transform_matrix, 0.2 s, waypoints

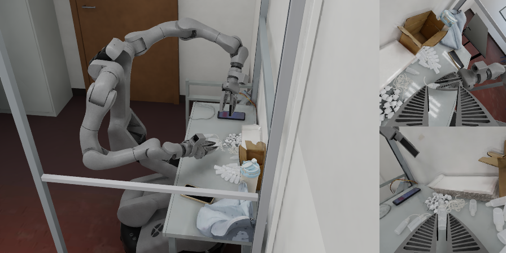R 482 -32 75, 63 69 -36, 61 -73 -31, 17. L 532 66 229, -16 -73 -66, -70 -39 60, 60. Camera 518 -1548 1231, -9 82 -56, 99 11 0
right matrix: 0.477 0.612 0.631 0.482 0.025 -0.727 0.687 -0.032 0.879 -0.312 -0.362 0.075; gripper: 0.017
left matrix: 0.693 -0.703 -0.160 0.532 -0.560 -0.385 -0.734 0.066 0.454 0.598 -0.661 0.229; gripper: 0.060

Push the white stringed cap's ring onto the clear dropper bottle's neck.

right matrix: 0.602 0.515 0.611 0.481 -0.007 -0.761 0.648 -0.028 0.799 -0.394 -0.455 0.063; gripper: 0.005
left matrix: 0.693 -0.703 -0.158 0.531 -0.559 -0.386 -0.734 0.067 0.455 0.598 -0.660 0.229
